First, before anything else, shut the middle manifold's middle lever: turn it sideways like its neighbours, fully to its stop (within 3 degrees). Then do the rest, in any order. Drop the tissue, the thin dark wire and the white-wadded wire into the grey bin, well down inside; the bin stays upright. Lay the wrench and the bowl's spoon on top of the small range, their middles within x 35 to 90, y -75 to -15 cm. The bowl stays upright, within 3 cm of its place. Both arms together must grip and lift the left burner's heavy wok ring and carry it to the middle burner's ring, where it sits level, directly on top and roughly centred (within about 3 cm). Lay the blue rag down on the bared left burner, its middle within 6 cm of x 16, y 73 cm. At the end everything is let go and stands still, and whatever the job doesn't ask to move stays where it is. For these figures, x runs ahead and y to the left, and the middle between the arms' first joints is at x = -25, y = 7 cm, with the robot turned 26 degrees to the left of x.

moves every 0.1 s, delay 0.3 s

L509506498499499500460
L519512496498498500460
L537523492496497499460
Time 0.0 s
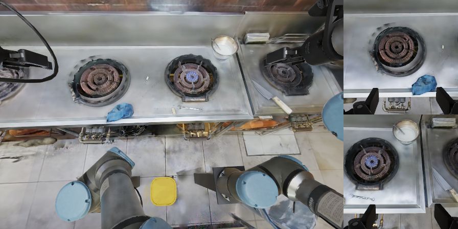C568 R588590332500589546600498505087 L403589323498588547600500504087

L548530490495496499460
L558537488494496498460
L560538488493495499460
L561539487493495498471
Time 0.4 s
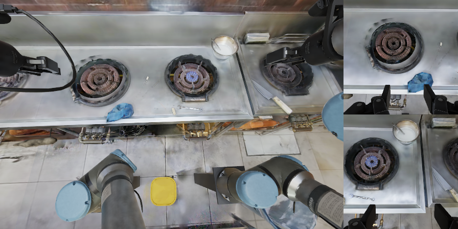C568 R588590332500589546600498505087 L411595321497590544600500507049

L562540487493495499486
L562540487493495498500
L563540488493495499500
L562540488493494498500
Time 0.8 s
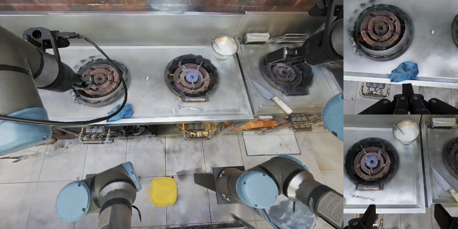C568 R588590332500589546600498505087 L433609316497593536599498514001

L562541487493495498500
L562541487493495498500
L561540487493495499500
L562540487493495499500
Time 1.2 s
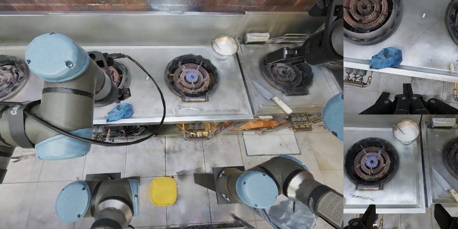C568 R588590332500589546600498505087 L456623312496596527598498520000

L562540487493495499500
L562539487494495498500
L562539488494494498500
L562539488494494498500
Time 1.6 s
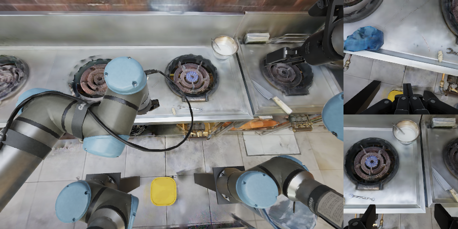C568 R588590332500589546600498505087 L479638307497598518596498527000

L563539488493495499500
L562540487493495499500
L561542487493495498500
L556547487494495498500
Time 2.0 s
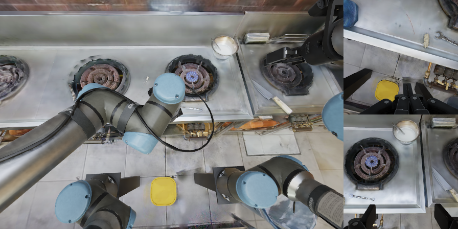C568 R588590332500589546600498505087 L499651303498599511594498533000

L552551487495496499500
L543555488497498500500
L538556489
L526546491
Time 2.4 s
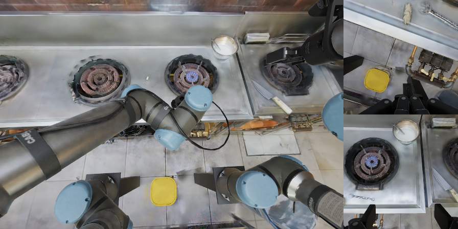C568 R588590332500589546600498505087 L523669297500600501592500540000

L518536493
L508517497
L504508498
hold
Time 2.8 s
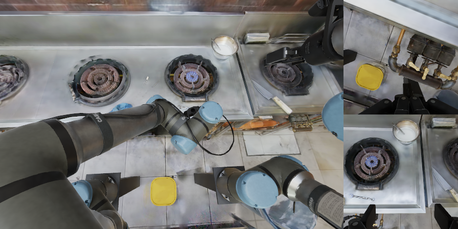C568 R588590332500589546600498505087 L535686293499600500591501541000

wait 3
L502508501
L504515502
L506522502
L506522502
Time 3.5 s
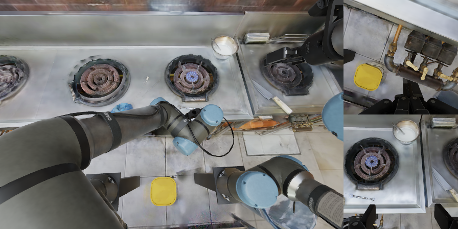C568 R588590332500589546600498505087 L537690293499600500591501541000

L504520501
L502517501
L500510500
L499505499
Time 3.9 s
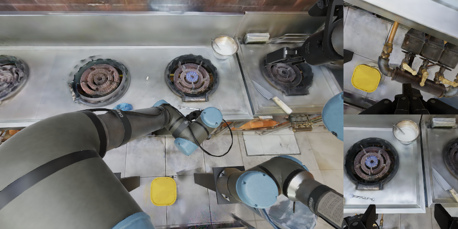C568 R588590332500589546600498505087 L539697293499600500591501541000

hold
hold
hold
hold
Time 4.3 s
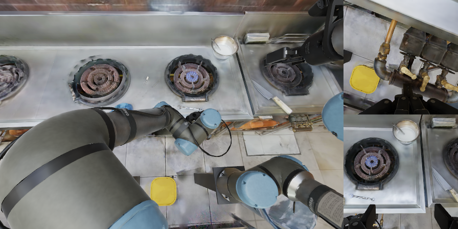C568 R588590332500589546600498505087 L539701294500600500591501541000

L500501500
hold
L500502500
hold
hold
L500501500
L500502500
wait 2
L500501500
L500502500
L500500500
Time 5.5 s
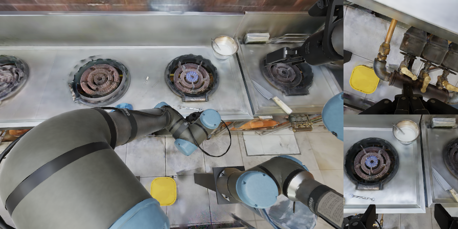C568 R588590332500589546600498505087 L539702294500600500591501541000

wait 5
L501500501
L506500502
L512500502
L516500502
L516500502
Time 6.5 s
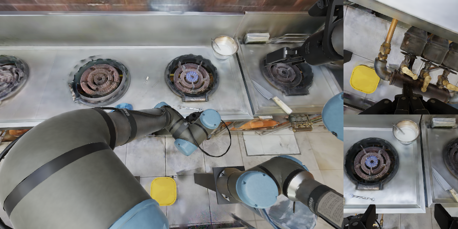C568 R588590332500589546600498505087 L539701293499600499591501541000

L514500504
L513500505
L509500507
L507500509
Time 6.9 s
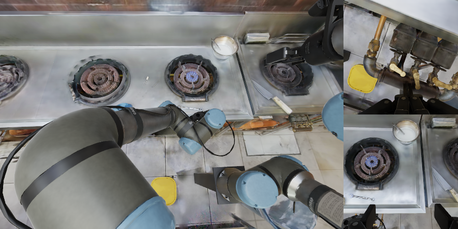C568 R588590332500589546600498505087 L544701294499600500591501541000

L503500510
L501500510
L500499506
L500499504
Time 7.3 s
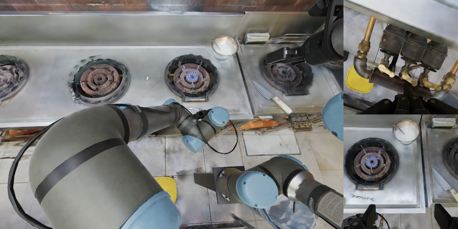C568 R588590332500589546600498505087 L547701296499600500591501541000

L500499503
L500500503
L500500503
L500499503
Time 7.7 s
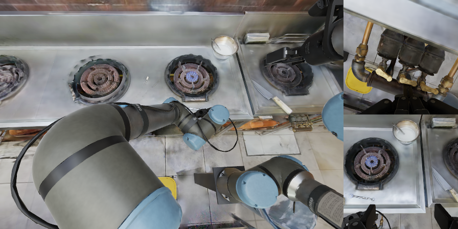C568 R588590332500589546600498505087 L547701298499600499591501541000

L500499503
L500499503
L500495497
L501491491501501500500
L500475490501502500500
L499463493500503500500
R501503505500498500460 L493447498500504500500
R501507510501497500460 L490441501500505499500
R502513519501494500460 L474444511501506499540
R502517524502492500460 L462453519500506499540
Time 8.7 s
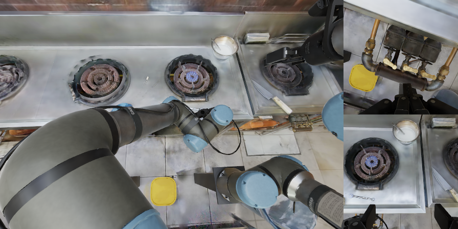C568 R588590332500589546600498505086 L547692294499600499592501538000

R504522533502489499477 L447463527500506500540
R504525537503488499484 L442467529500505500536
R505528541503487499500 L438471532501505500524
R504528541503487500500 L438473532501506500512
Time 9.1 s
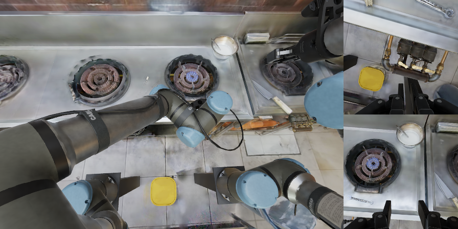C568 R589595339496588547599498513036 L537674298500600499595501531020

R505529542503486500500 L436479533500506500500
R504529542503486500500 L435483533500506500500
R505529541503486499500 L433490533500505500500
R504528541503487499500 L433494533500506500500
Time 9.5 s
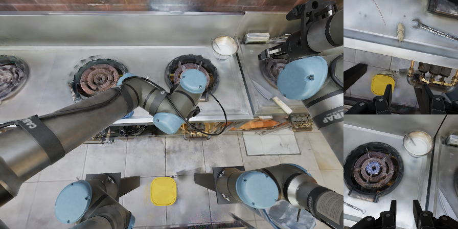C568 R591604354488586550596496529028 L515663310500600500597500524050

R505527542503487499500 L433498534500506500500
R505527542503487500500 L433499534500506500500
R505527542503486500500 L433500534501505500500
R505527542503486500500 L433501534501505500500
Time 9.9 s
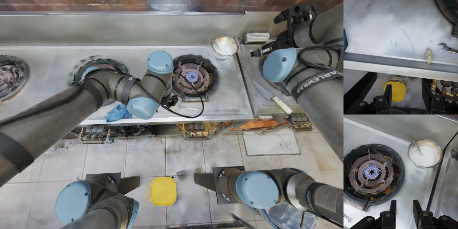C568 R592615369480584550589494545028 L490660322500600499599500517050

R505528542503486499500 L433501534500505500500
R505528542503487499500 L433501534500506500500
R504528542503487499500 L433500534500506500500
R504527542503487500500 L433500534500506500500
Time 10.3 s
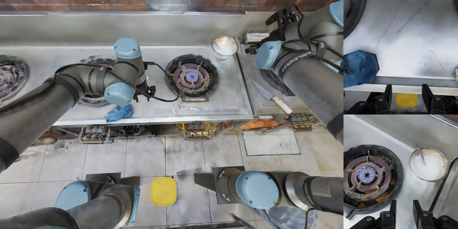C568 R594625384472582549580492560028 L466660334500600500600500510050

R505527541503486500500 L433500534500505500500
R505527541503486500500 L433501535500505500500
R504528541504486500500 L433501534500506500500
R503529541503487500500 L432501535500506500500
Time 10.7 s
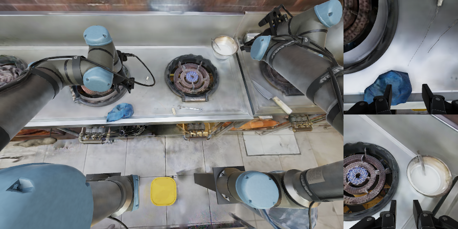C568 R595635400464581547568489572028 L442661346500600500600500502050

R501530541503486499500 L432501534500506500500
R498530541503486499500 L433501534500505500500
R494531539502490500500 L433501533500505500500
R492531539501495500500 L432501534500505500500
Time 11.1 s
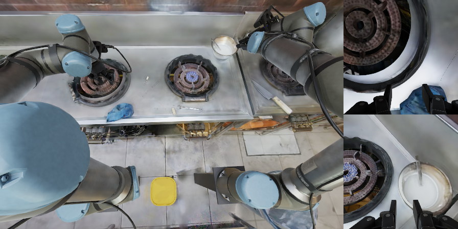C568 R597645415456579543555485582028 L417661359500600500600500495050

R489531537 L432505533500506500500
R486531537 L433508533500506500500
R486527531 L435517532500505500500
R486524527 L436522532
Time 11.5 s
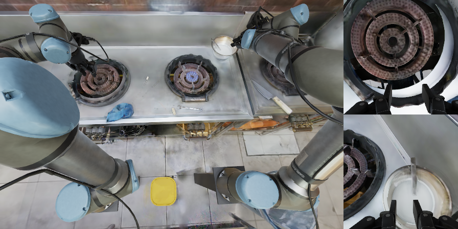C568 R595654427452578540545483587028 L396662370500600500599500489050

R489517519 L442530529
R491514515 L445533527
R495507508 L460529520
R497504504 L469523515
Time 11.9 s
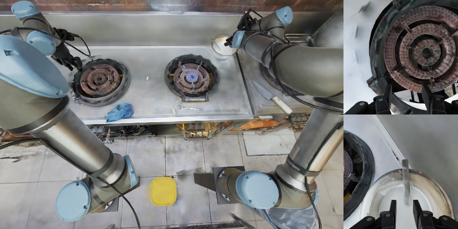C568 R591664439452578540545483588028 L373667382500600500598499482050

L485511507
L492505503
hold
hold
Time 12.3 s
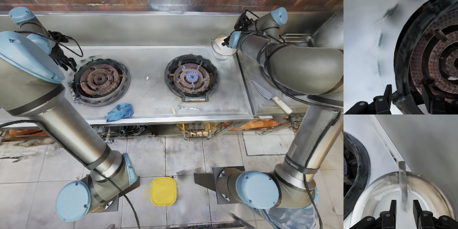C568 R588667443452578540545482588028 L356678390500600500598499483050

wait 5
R500509503500498500500
R500518507500496500500
R495527511500496500500
R491529512
R487526511
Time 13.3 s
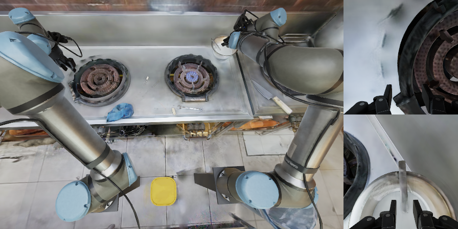C568 R588669444452578539544482588028 L355678391500600500598500483050

R487523510
R492512506
R497506503
R500500500500499500471
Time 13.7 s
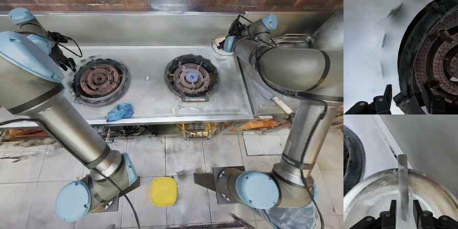C568 R585679448451578538542482589028 L355678391500600500598500483050

R500501501500499500471
R500501500500500500473
R500501500500500500484
R500501499500500500484
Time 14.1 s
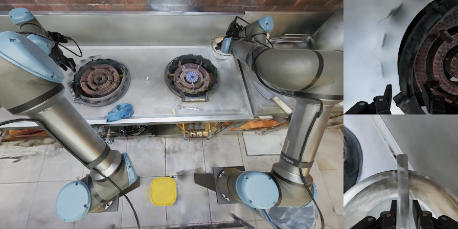C568 R583681449451578538541482589027 L355678391500600500598500483050

R500501498500500500484
R500488499
R500476499
R500455499
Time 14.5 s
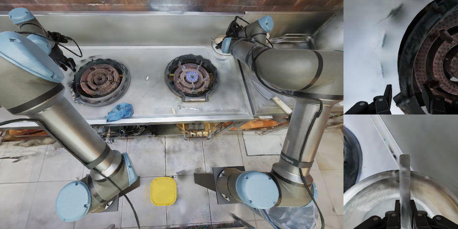C568 R583681449451578538541482589016 L355678391500600500598500483050

R500443500
R500445500
R500455500
R500475499
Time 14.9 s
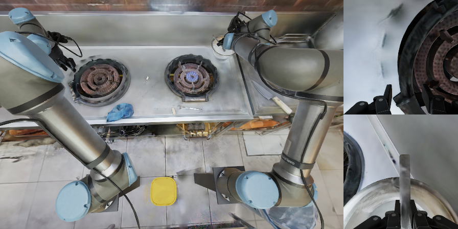C568 R583674449451578538541482589016 L355678391500600500598500483050

R500488500
R500498500
R500498500
hold
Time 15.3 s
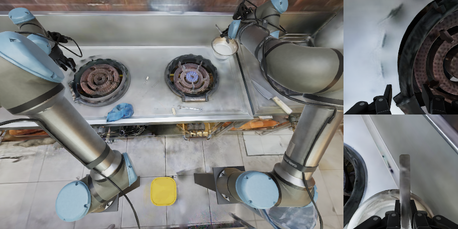C568 R583658449451578538541482589016 L355678391500600500598500483050

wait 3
R509499493497504499490
R518499486494509498490
R538500473488519496490
R551500464485525495490
R562501457482531494490
R563503456481532494490
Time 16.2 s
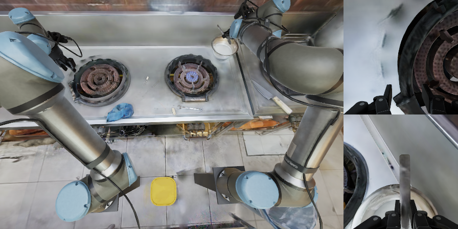C568 R587658446455581538547486587016 L355678391500600500598500483050

R566509460480533493490
R567514463480532493490
R568522470481532493490
R568526474481533493490
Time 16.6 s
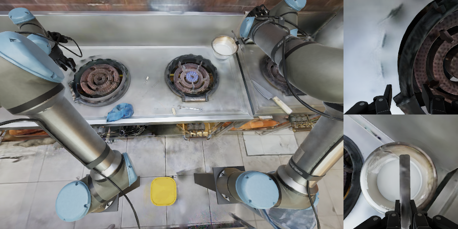C568 R606658433472590533573497569016 L355678391500600500598500483050

R565533479481532494490
R560535481482530494490
R543542487488520496490
R528547491492512497490
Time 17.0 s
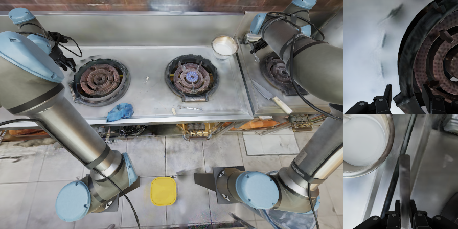C568 R633666420493599514596503528016 L355678391500600500598500483050

R512548496497504499490
R506544498
R501532499
R501523498
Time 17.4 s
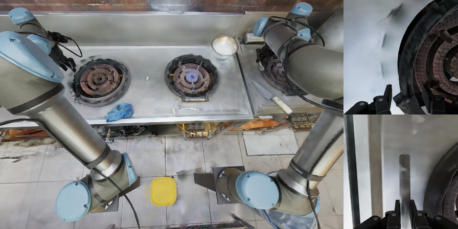C568 R648680416500600500600500504016 L355678391500600500598500483050

R501512498
R501507499
R501504499
R501503499
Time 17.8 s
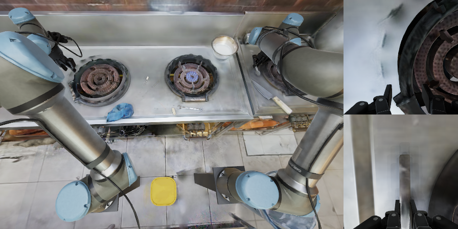C568 R648691416500600500600500503016 L355678391500600500598500483050

R501503499
R501503499
R501502499
hold
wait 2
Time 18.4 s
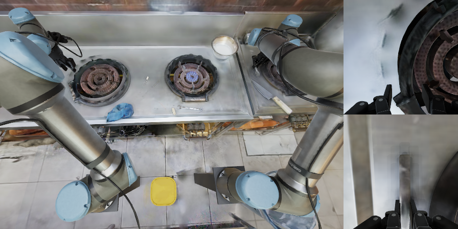C568 R648692416500600500600500503016 L355678391500600500598500483050

hold
R500500500500500500514
R500499500500500500512
R500499500500500500512
hold
R499487500500501500500
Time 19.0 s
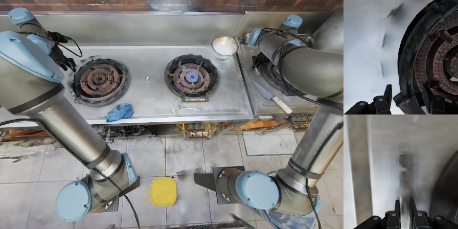C568 R648692416500600500600500503016 L355678391500600500598500483050

R498475500500503500500
R492453499500505500500
R487441499501507500500
R471443495501508500494
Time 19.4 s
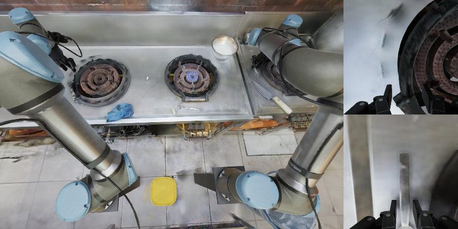C568 R648690415500600499600500503028 L355678391500600500598500483050

R459454492501509500494
R440474487500508500494
R431485484500508500500
R424495483500508500500
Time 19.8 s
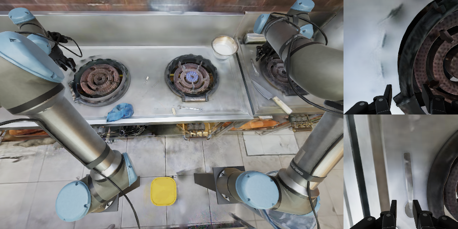C568 R642672414500600500600500494024 L355678391500600500598500483050

R424496483501509501500
R423497483501509501500
R423497482501508500500
R423497482500508500500
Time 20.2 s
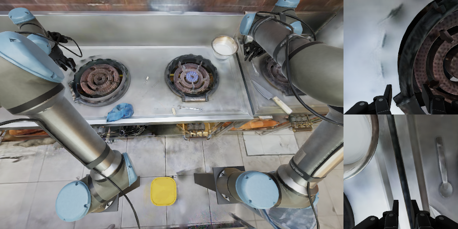C568 R618667408500600499599499483021 L355678391500600500598500483050

R424498483500508500500
R424498483500509500500
R424498482501508500500
R424497482501508500500
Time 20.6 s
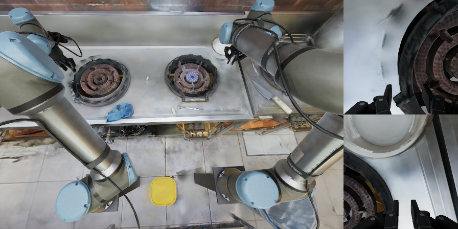C568 R590667401500600499596500473021 L355678391500600500598500483050

R424498482501508500500
R423498482500508500500
R424498482500508500500
R424498482500508501500
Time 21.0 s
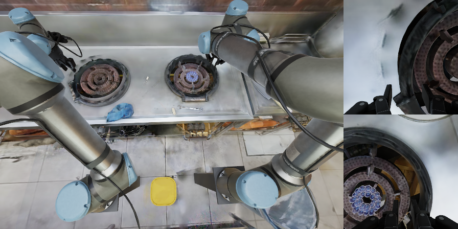C568 R563667395500600500593500462021 L355678391500600500598500483050

R424498482500509501500
R424498482501508501500
R424498482501508500500
R424500482500508500500
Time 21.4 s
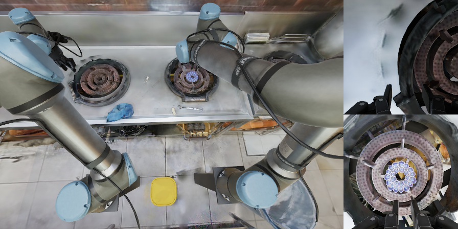C568 R539667389500600499589499454021 L355678391500600500598500483050

R423499482500509500500
R425503482500509500500
R425506481500508500500
R436522484500506500500
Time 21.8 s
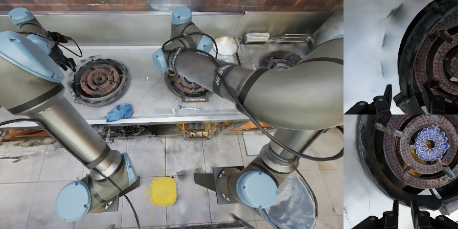C568 R511667382500600500583500445021 L355678391500600500598500483050

R444534486500504500500
R464538491
R476532495
R490518498
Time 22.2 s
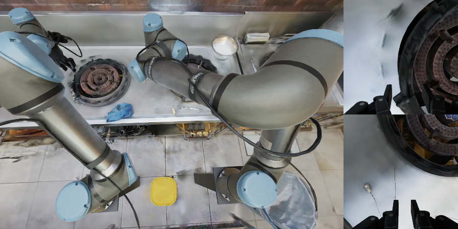C568 R484670376500600500577500437021 L355678391500600500598500483050

R495508498
hold
hold
hold
